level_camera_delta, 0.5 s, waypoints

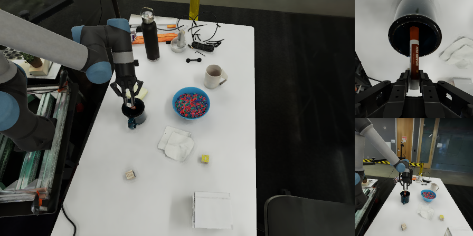R -196 713 440, 4 76 -65, 100 1 7, 16. Camera 878, 0 89 45, 100 0 0

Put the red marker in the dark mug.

R499530513500501500516
